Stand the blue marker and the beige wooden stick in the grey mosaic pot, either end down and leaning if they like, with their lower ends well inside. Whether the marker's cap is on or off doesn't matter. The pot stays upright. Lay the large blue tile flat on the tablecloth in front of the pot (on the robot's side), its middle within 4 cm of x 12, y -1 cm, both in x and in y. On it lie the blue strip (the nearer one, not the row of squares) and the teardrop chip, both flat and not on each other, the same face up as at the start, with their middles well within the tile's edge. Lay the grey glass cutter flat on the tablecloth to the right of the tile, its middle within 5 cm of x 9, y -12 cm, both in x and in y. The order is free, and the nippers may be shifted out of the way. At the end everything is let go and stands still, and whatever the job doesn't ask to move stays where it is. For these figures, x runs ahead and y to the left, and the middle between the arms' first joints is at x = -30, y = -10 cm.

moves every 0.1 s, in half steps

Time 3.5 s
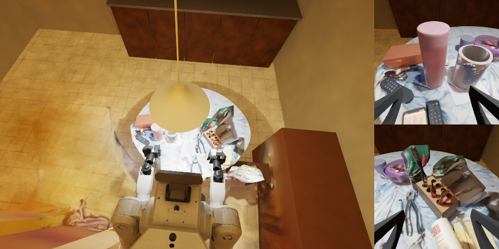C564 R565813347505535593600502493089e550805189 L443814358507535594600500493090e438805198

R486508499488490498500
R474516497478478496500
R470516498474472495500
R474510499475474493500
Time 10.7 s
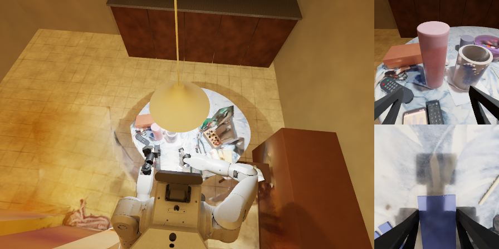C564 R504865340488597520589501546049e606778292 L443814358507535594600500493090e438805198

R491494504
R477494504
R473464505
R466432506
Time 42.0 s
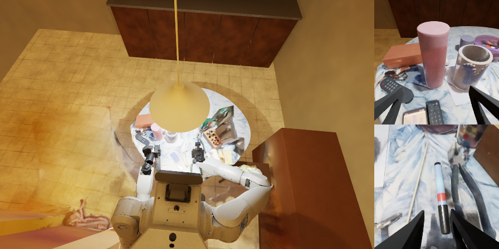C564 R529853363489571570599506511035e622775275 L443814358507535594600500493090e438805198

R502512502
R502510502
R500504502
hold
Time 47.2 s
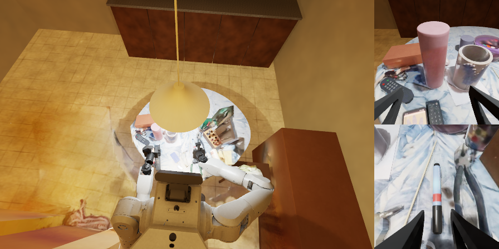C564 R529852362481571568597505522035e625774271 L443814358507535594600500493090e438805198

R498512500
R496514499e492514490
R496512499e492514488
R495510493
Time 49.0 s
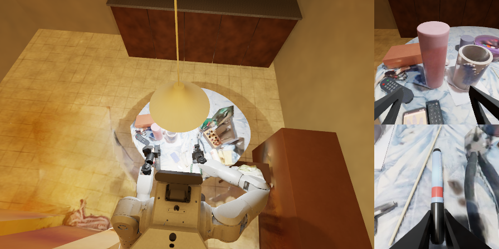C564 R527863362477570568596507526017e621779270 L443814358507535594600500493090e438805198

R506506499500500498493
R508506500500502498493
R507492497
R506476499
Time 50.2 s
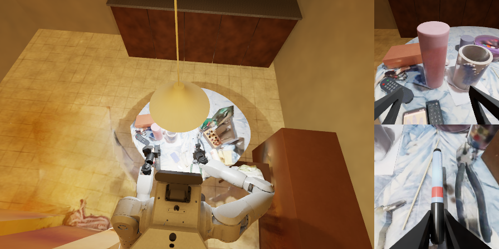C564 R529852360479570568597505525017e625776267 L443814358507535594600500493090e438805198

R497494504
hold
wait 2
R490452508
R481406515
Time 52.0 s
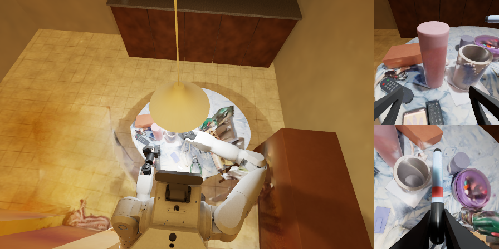C564 R498801383472580553565475571017e611755308 L443814358507535594600500493090e438805198

R479454537536384421490e470224620
R487456534545360405490e467230608
R498462530555338388490e470260590
R511470527562320372490e475290573
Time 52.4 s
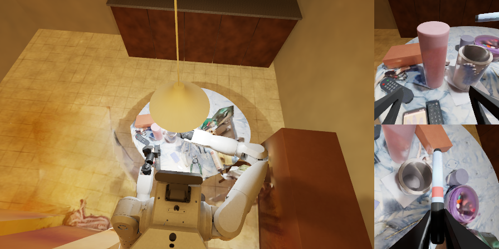C564 R492798385468579553535458583017e609739317 L443814358507535594600500493090e438805198

R524476525567304356490e479324557
R534482523573292345490e486362540
R541488518580282334490e491398527
R548498514585274325490e495424517
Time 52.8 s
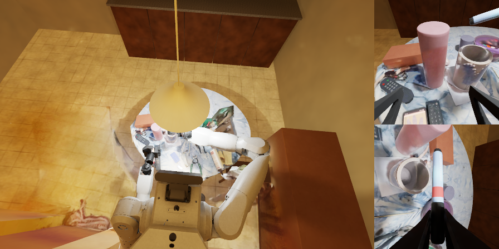C564 R488794386463576553487439578017e608726321 L443814358507535594600500493090e438805198

R555506511591266316490e496442511
R561512510599258308490e498456508
R536512523592272321490e476474520
R511514535586288331490e451490529
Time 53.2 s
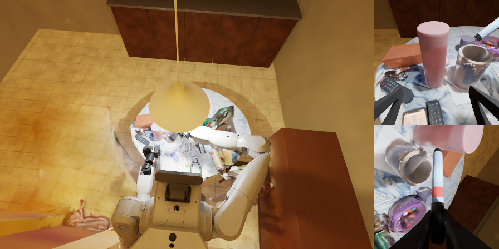C564 R487793386459577549434438543017e607722323 L443814358507535594600500493090e438805198

R509514538576318352490e450510527
R489514547567340368490e434522534
R474510550556368391490e424532534
R466512550542396412490e422540534
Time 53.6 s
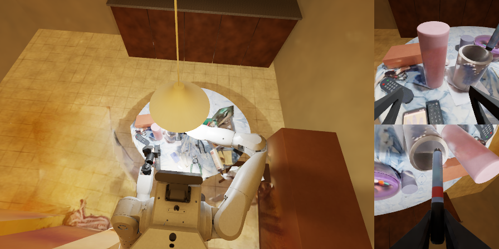C564 R484793390465582546406471480017e601723326 L443814358507535594600500493090e438805198

R473514535527430436490e438548523
R468512526516456460490e448550514
R467512512503478484490
R473514501497488493490
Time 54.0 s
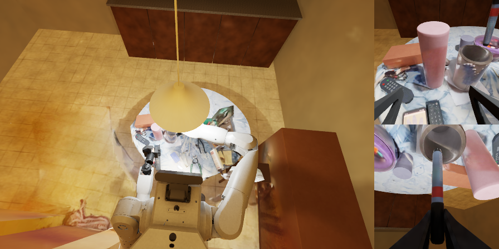C564 R478794395472585545412497452017e592730329 L443814358507535594600500493090e438805198

R483506505499490494490e482538498
R482500507501492496490e485544495
R483504503498494498490
R489522494497492493490
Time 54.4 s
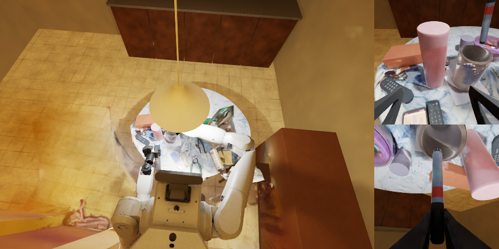C564 R475794397473585544415500448017e589734329 L443814358507535594600500493090e438805198

R484508499499492496490
R485498503500494498490e485512501
R489496504e490514500
R496500501
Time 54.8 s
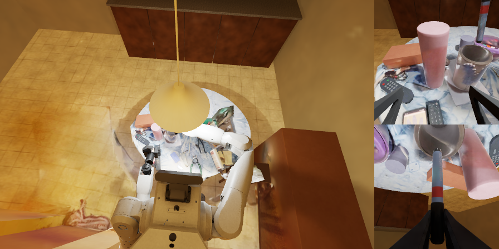C564 R473793398471585544416500446017e587736329 L443814358507535594600500493090e438805198

R501510496
R501508496
hold
hold
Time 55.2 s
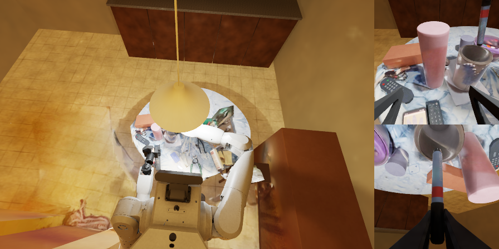C564 R473794397472586543416500445017e587736329 L443814358507535594600500493090e438805198

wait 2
R497530493
R496560489
R496556487
R499562485
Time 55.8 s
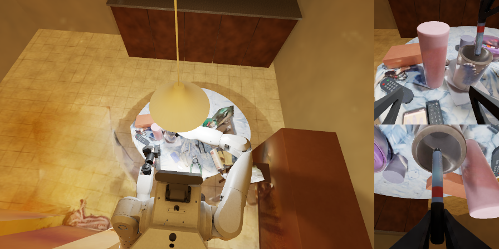C564 R473804395473586543417501445017e586741328 L443814358507535594600500493090e438805198

R500562492e495552483
R500564498e494558480
R502578488
R503584482
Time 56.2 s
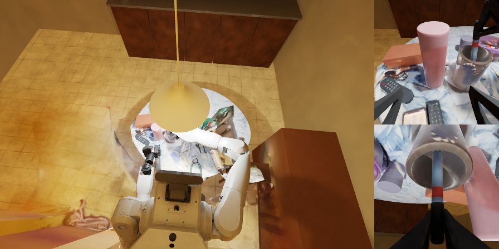C564 R474816394473586543417501445017e585749325 L443814358507535594600500493090e438805198

R500562490
R498542498e494542480
R498518502e495536483
R498522498
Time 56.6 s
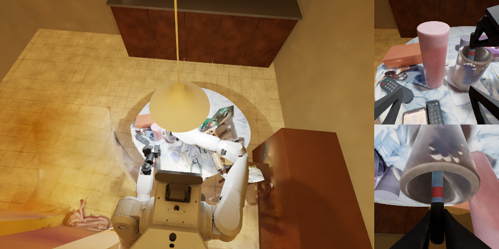C564 R474823395472585545416501445017e584756322 L443814358507535594600500493090e438805198

R502536488
R501528496
R498514500
R498510500e496518491
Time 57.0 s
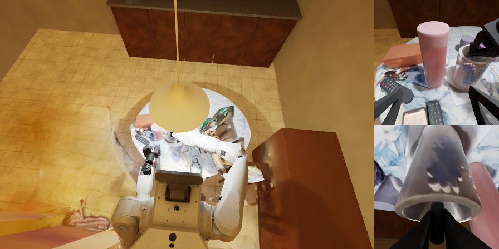C564 R474828394473586543416501445017e583758321 L443814358507535594600500493090e438805198

R496510501e496522489
R496518497
R500524492
R499518496
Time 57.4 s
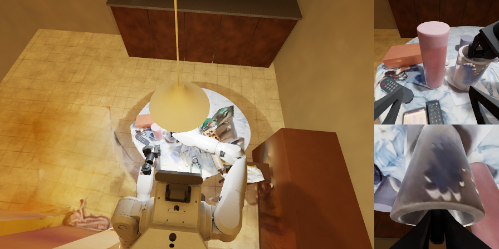C564 R474831394473586543416501445017e583760320 L443814358507535594600500493090e438805198

R498508500500500500514
R498502502500500500512
R498498500500500500510
hold
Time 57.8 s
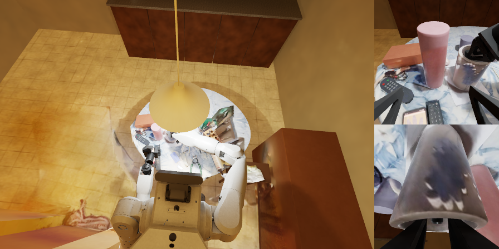C564 R474832394473586543416502445028e582761320 L443814358507535594600500493090e438805198

hold
hold
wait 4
R506454489
R515408476
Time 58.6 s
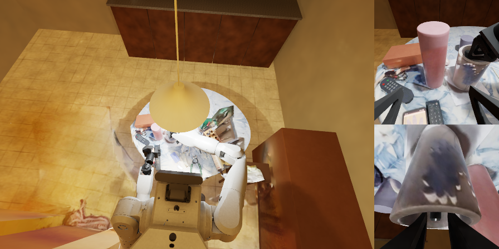C564 R474828391473586542416501445028e584760320 L443814358507535594600500493090e438805198

R536424464496508501500
R569468473493520496500
R578506468489522496500
R573528451485520495500
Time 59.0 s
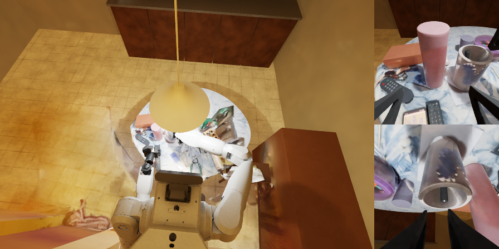C564 R484819385479589541411500455028e592758317 L443814358507535594600500493090e438805198

R569520452484522497500e548500475
R556510464488520498500e538494481
R556516474491522496500
R562530476489526496500
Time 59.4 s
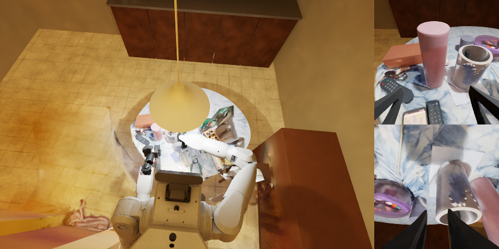C564 R494822378486592536405498469028e599759313 L443814358507535594600500493090e438805198

R552534476488520498500
R550552473489518496500
R549558477487522495500
R545556480486522497500
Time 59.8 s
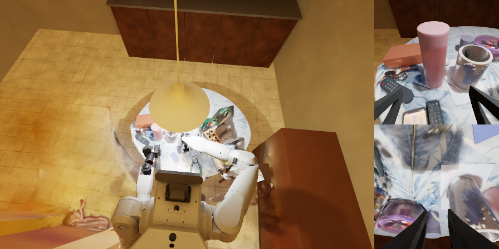C564 R501831373492595529402497482028e602762309 L443814358507535594600500493090e438805198

R548560483489522496500
R554564482489524496500
R551560481487522495500
R544560482489520496500
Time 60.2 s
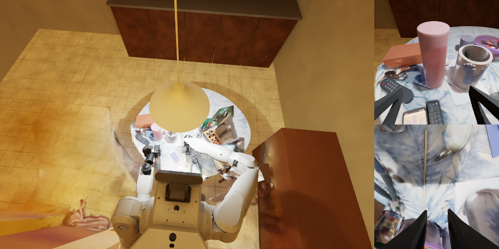C564 R509842370498598522400499496028e603766305 L443814358507535594600500493090e438805198

R537554489491516496500
R531546490492514498500
R524534492494510499500e502520482
R513528494e499518485
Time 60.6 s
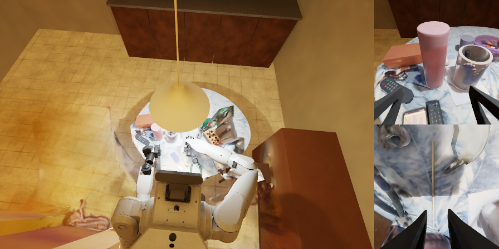C564 R513849368500598518400500504028e603770303 L443814358507535594600500493090e438805198

R509528496
R507528497
R504522501
R500520498
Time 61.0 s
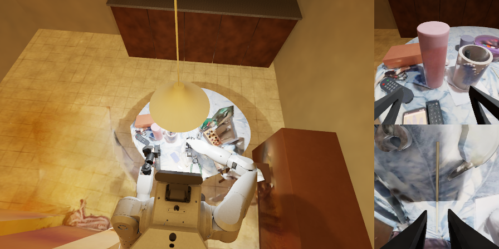C564 R515853368501598517400500505028e602771302 L443814358507535594600500493090e438805198

R500514498
R500516498
R502516498
R502514498
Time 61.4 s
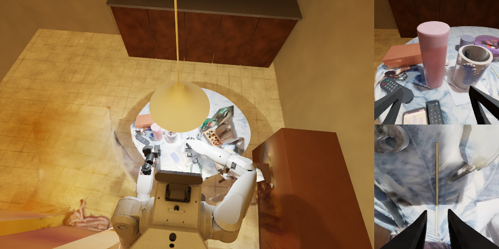C564 R515856368501598517400500505028e602772301 L443814358507535594600500493090e438805198

R502510498
R502504500
hold
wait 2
R501516494
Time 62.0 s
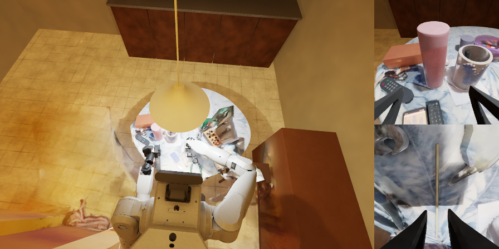C564 R515857368501598517400500505028e601773301 L443814358507535594600500493090e438805198

R500530490
R501538486
R501536486
R499524494
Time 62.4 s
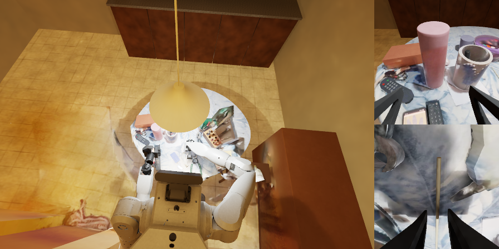C564 R515863366501599517400501504028e600774300 L443814358507535594600500493090e438805198

R500516498
R500510502
R500510502
R500510502
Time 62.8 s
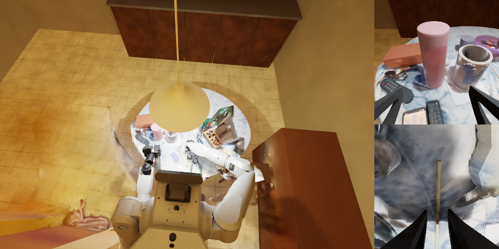C564 R515865366501599517400501504028e599775300 L443814358507535594600500493090e438805198

R500510500
R500506500500502500473
R500504500500502500472e498510491
R496506497502502502485e498510491
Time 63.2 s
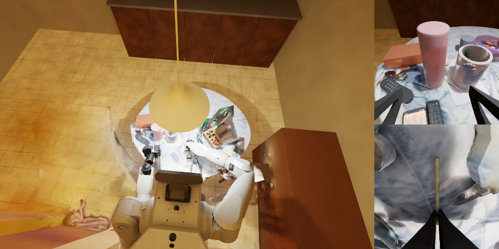C564 R515865367501598518400500505004e599776299 L443814358507535594600500493090e438805198

R502508490
R503506495
R503506495
R502490488
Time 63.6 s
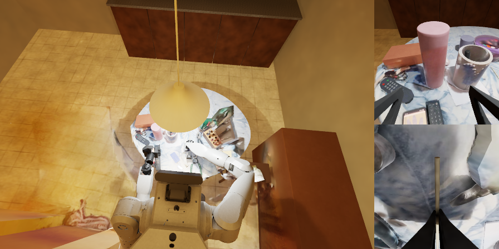C564 R515865367501598519400500505004e599776299 L443814358507535594600500493090e438805198

R502474482
R501442462
R501414453
R501436472
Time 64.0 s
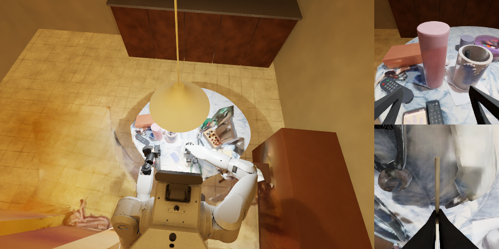C564 R514857357501599516400501505004e604775297 L443814358507535594600500493090e438805198

R506472499
R507492514
R502490513
R500492508
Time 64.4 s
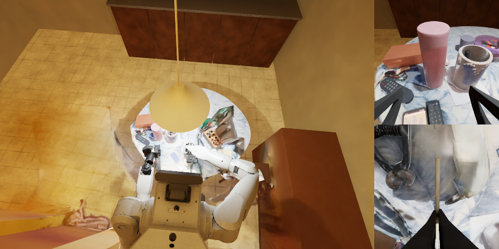C564 R514855356501599516400500505004e605774296 L443814358507535594600500493090e438805198

R499494506
R500496502
hold
hold
R491466494494510509497
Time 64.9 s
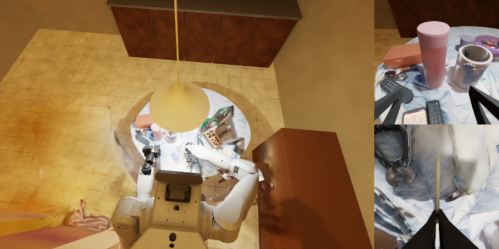C564 R514854357501599516400500506004e606774296 L443814358507535594600500493090e438805198

R480432486488522520497
R474410487485528526497
R478416488485526526497
R478422488485526524497
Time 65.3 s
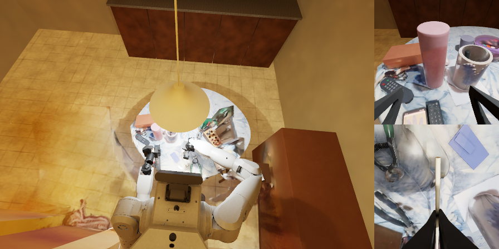C564 R509838357487599510404485523004e609772296 L443814358507535594600500493090e438805198

R478424488485526524497
R475426491485526524497
R474426495485526526497
R473426501485526524497e498512489
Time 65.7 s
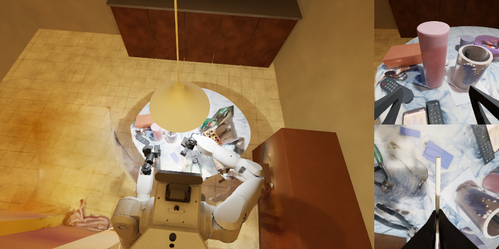C564 R504822356471596503414473543004e611771295 L443814358507535594600500493090e438805198

R473430503485526524497e494516489
R469438502483526525497
R463438503482526527497
R459438510485526526497
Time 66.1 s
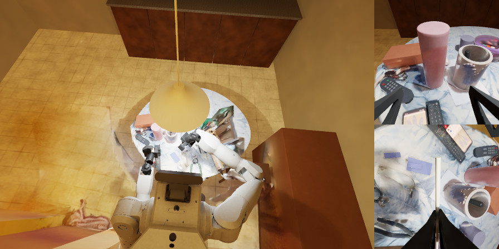C564 R500808358456590500430465563004e610773293 L443814358507535594600500493090e438805198

R460436517485526526497
R459440521485526526497
R461444523485526526497
R460452527485526526497
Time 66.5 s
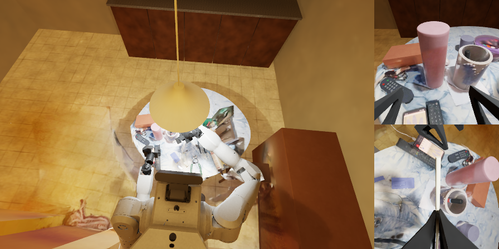C564 R492794363441580502451461578004e606775294 L443814358507535594600500493090e438805198

R461456531485526526497
R461462533484526527497
R459464533484524527497
R459472535483526525497
